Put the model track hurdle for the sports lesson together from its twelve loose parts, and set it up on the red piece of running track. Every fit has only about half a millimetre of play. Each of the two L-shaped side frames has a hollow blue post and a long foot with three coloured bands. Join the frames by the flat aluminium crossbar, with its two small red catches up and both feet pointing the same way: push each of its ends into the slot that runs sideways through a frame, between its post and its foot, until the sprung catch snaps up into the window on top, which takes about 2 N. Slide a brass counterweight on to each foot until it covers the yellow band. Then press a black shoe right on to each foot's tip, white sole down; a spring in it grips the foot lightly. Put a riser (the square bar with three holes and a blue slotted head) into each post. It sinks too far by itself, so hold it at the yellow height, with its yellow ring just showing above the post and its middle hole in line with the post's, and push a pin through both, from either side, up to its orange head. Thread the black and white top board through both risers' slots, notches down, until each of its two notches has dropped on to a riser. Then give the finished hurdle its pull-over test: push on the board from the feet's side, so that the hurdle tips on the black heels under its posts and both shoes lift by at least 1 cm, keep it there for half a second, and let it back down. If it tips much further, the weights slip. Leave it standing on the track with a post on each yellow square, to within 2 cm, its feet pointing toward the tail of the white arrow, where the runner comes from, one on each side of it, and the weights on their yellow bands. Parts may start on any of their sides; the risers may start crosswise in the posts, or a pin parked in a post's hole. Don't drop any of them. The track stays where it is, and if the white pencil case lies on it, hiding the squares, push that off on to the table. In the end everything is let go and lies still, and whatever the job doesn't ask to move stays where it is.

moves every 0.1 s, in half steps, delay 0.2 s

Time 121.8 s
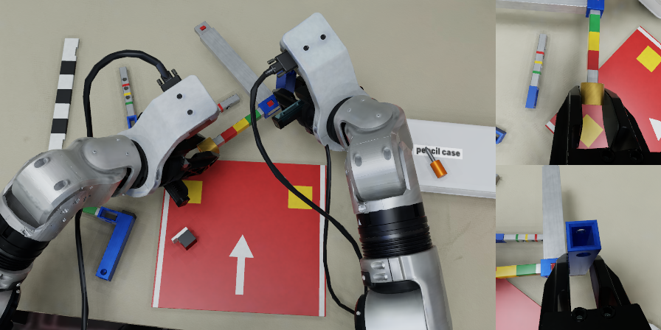C570 R510652332454562564581498559016e534626260 L493660312560570539558496418020e436633267

L510500508
L512500510
L514500509
L514500509
L512500510
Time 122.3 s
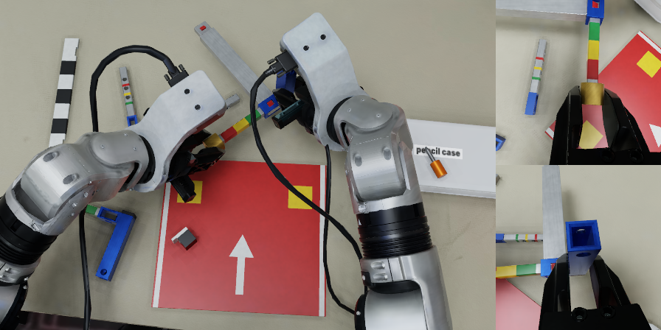C570 R510652332454562564581498559016e534626260 L495660313560570539558496419020e438632268

L512500510
L512500510
L515500511
L515500511
L512500510
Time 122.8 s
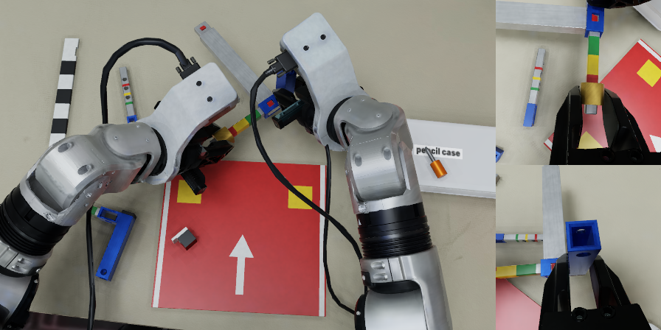C570 R510652332454562564581498559016e534626260 L498660315560570539558496419020e440632270

L512500510
L512500510
L514502509
L514502509
L514500509
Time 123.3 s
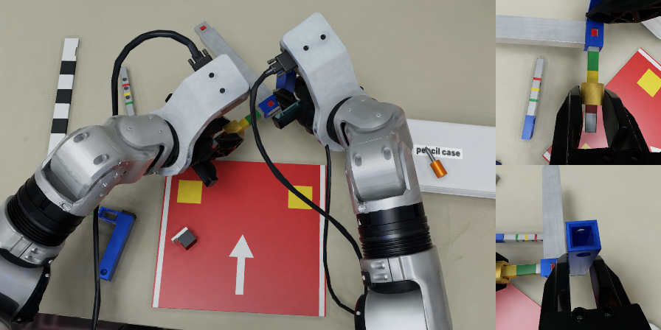C570 R510652332455562564581498559016e534626260 L501660317560570539558496419020e443631272

L508500506
L503500503
L500500500
hold
hold
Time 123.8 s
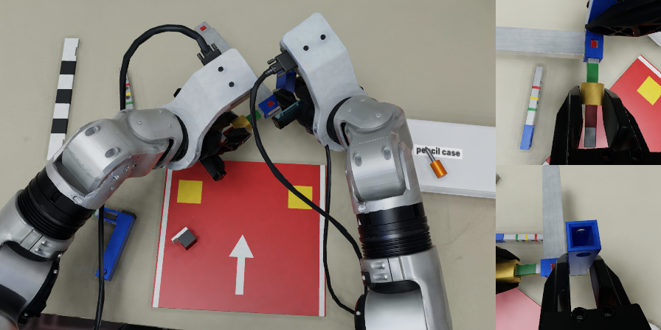C570 R510652332455562564581498559016e534626260 L503660319560570539558496419020e445630273

L500500500500500500515
L500502500500500500515
L495490497500500500513
L490478492
L487468489
L488464490
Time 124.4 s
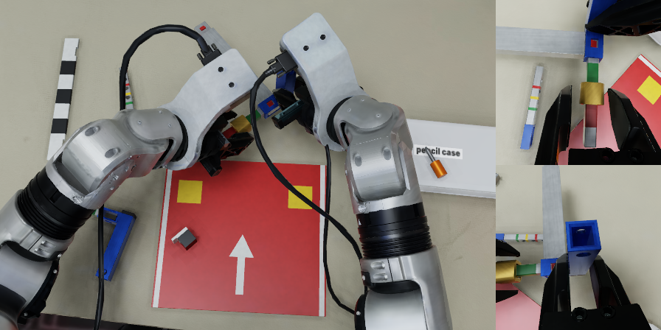C570 R510652332454562564581498559016e534626260 L502660319560570539558496418034e444630273

L483468506505498495500
L478470521510496488500
R505494497510500510490 L468478511513498485512
R513490493522500518490 L463486492513500483512
R519482492534502523490 L463490465510502488507
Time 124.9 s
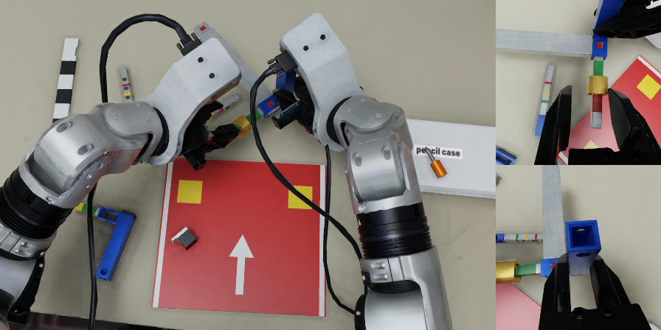C570 R510652332454561564581498559016e535627259 L498654319561567542559497419037e441629272

R519474494538502524490 L470486447508504490500
R524466490538508524490 L474492438506504492500
R532464487538514522490 L471502437507500494500
R545460482531526518490 L476510438507498494500
R552456478523532511490 L478512439508496492500
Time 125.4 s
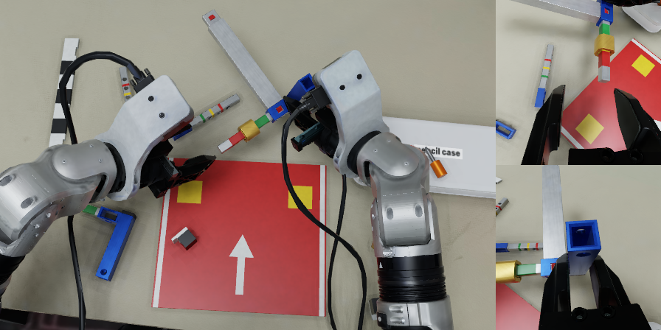C570 R514650329448538576582500557016e538637250 L490655310565562544558497419046e431634261

R550458476525530513490 L481518443508496492500
R544468476530524514490 L481522445510494492500
R528478486523514511490 L489510468509496494500
R516478490525506509490 L495510468509496494500
R512484491525502509490 L493516467507496496500
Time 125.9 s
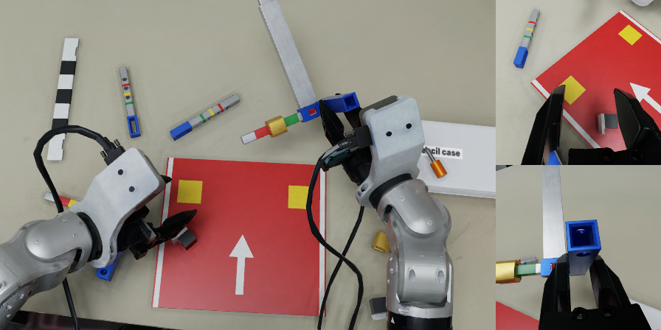C570 R524644324461517591592500539016e538644239 L485660297566557548561497421046e424638245

R512492489525502511490 L491524461505496495500
R508498492516502507490 L499510476505498497500
R505498495513500505490 L500508480
R505500493512500506490 L497512476502500498500e488488476
R505504493512500506490 L496514474499498496500
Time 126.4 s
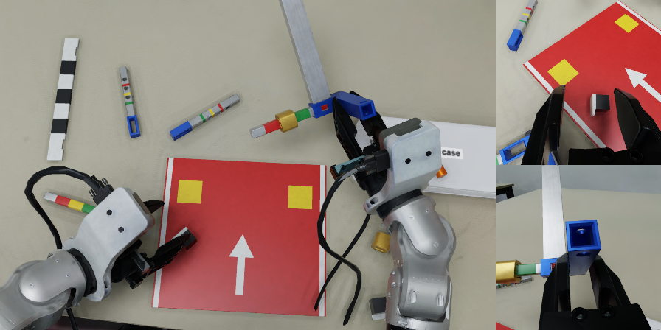C570 R527640323463500593593499537016e536646236 L483663291566553553563499423046e421637234

R505504493510500506490 L497512478
R503504493509500504490 L496514480499498496500
R503504493507500505490 L496514480
R502504491507500505490 L495514479500498498500
R503504493505500503490 L498512480
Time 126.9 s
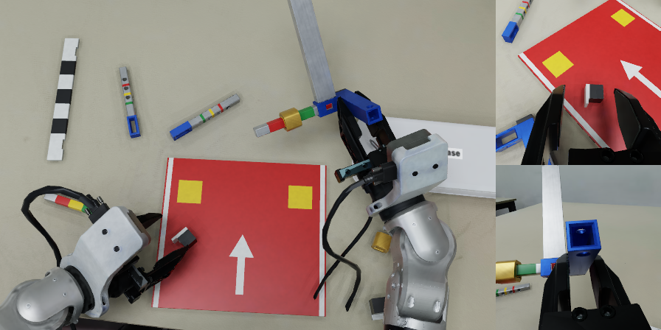C570 R528639322464491593593499536016e535647236 L482665288566551555564499423046e420636230

R499506494 L498510484
R497506497 L500508490
R497506497 L500508490
R497508497 L498508490
R497506497 L498506490
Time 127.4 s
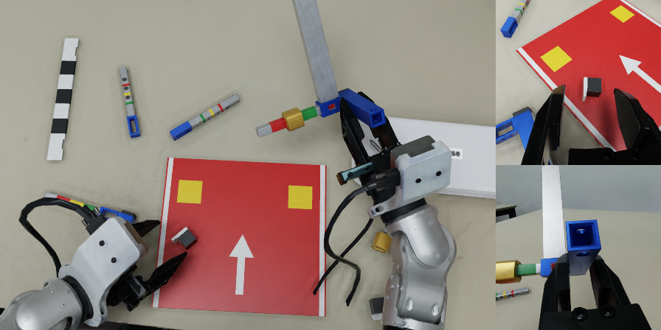C570 R529639322464487593593499536016e535647235 L482666287566550556565500424046e420635228

R497504497 L498506490
L501504494
L501502496
L501502496
hold
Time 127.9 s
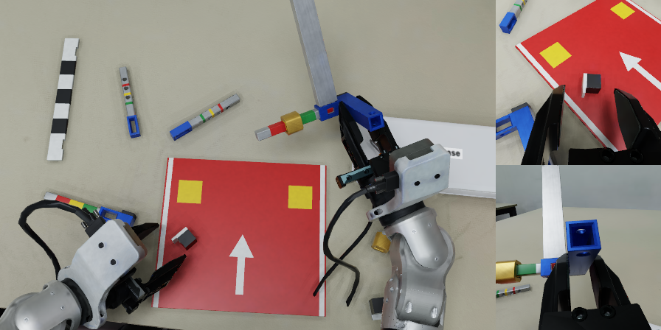C570 R529640321464488593593500536016e535647235 L481667286566551556565499424046e420635227

hold
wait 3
L510510506500504500500
L518518508
L519526510498506500500
L512526508
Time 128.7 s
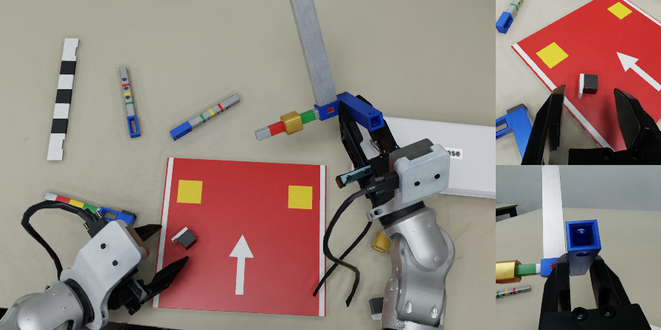C570 R529640321464487592593500536016e535647235 L483667286567550555564498423046e420635228

L508522508
L508520508
L508516508
L506516509
L506516507
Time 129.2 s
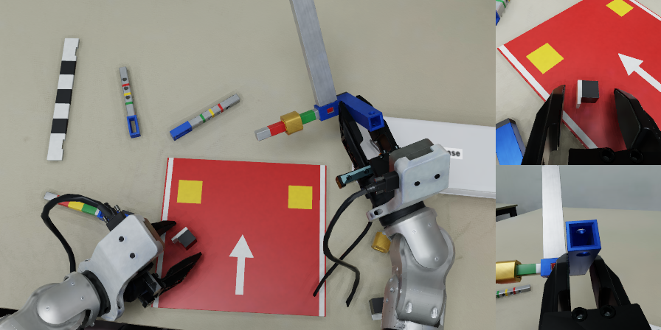C570 R529640321464488592593500536016e535647235 L486671288568551553562497422046e423638231

L503512505
L501508504
L501504504
L501502504502500502460
L500502502502500502460
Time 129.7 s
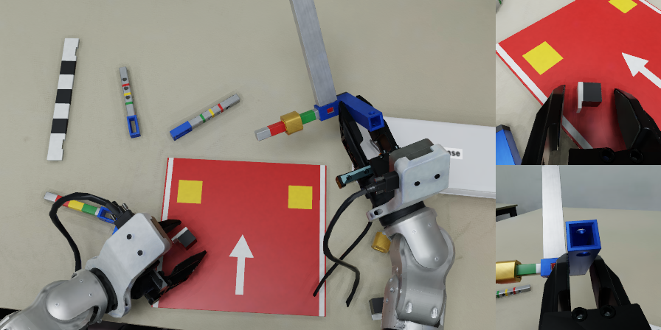C570 R529640321464488592593500536016e535647235 L487674289568551553562497422046e424639232

L498502502500500502469
L498502502500500500482
L500502502500500500482
L498502500500500500482
hold
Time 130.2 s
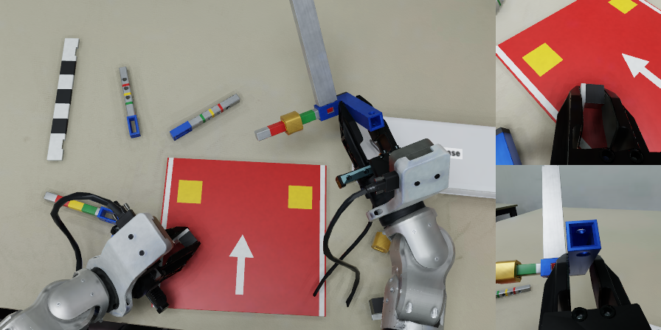C570 R529640321464488592593500536016e535647235 L487674289568551553562498422019e424639232

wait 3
R500502500 L500482502
L500462502496500499490
R500504502 L511448512486506491490
R500504502 L520444524478510482490
L523450530469514480490
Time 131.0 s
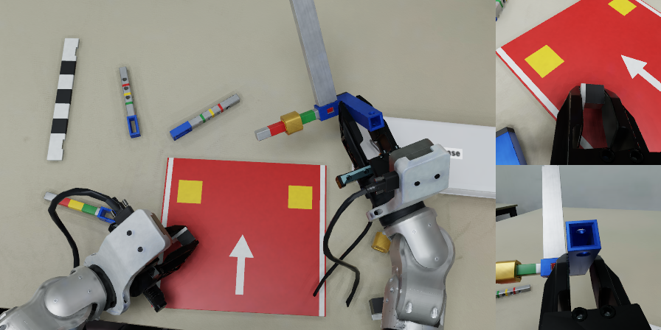C570 R529640321464488592593500536016e535647235 L487671289568552551562497421019e424639234

L523458528465514479490
L520464526461514480490
L520466526460514478490
L521464528462514478490
L521464530462512478490
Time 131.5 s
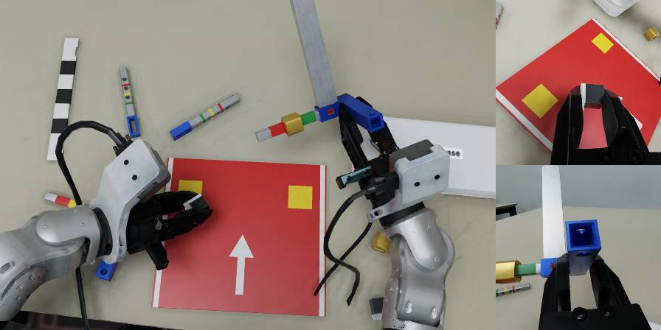C570 R529640321464488593593500536016e535647235 L492660295580551532551471419019e426638248

L522462532462512478490
L522462532462514476490
L521464530464514477490
L520470524469512480490
L517474521474508485490
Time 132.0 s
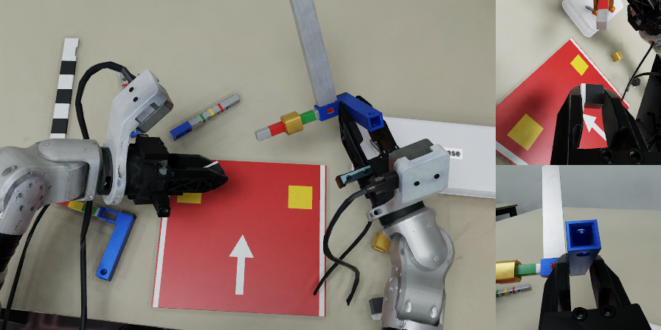C570 R529640321464488592593500536016e535647235 L497651302590543511536443426019e432634263

L511482514485504489490
L515484511492504492490
L519484510496504493490
L522480514498504492490
L520482514499502494490
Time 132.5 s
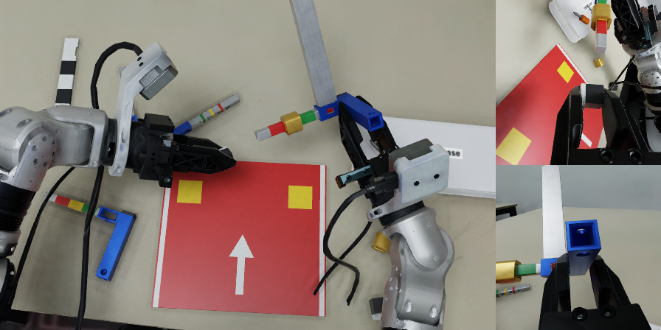C570 R529640321464488592593500536016e535647235 L500648304593537500528430434019e436630270

L518482515499502494490
L520482514499502494490
L515482513
L512484510
L508484506
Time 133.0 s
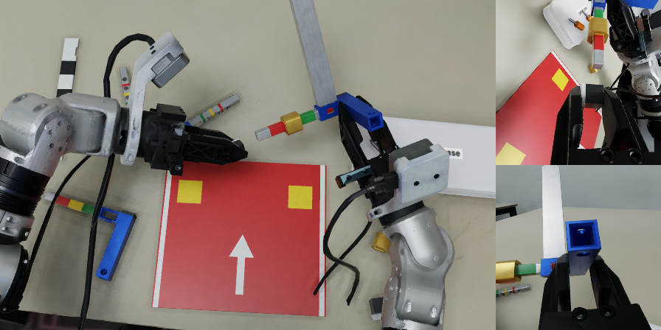C570 R529640321464488592593500536016e535647235 L503647306594534497525427437019e439628273

L508484506
L508482506
L508484506
L505486505
L503492503
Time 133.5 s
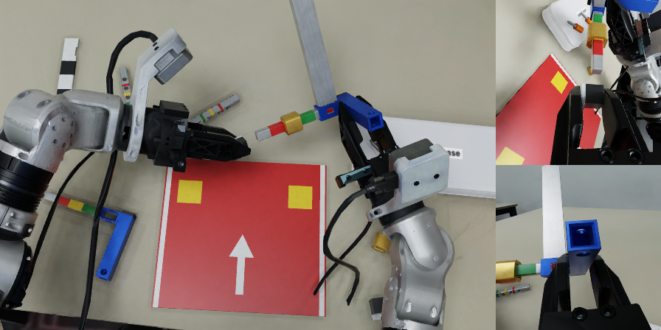C570 R529640321464488592593500536016e535647235 L503647307594534497525427437019e440627273

L502494502
hold
hold
L505498503
L508498508
L508500506
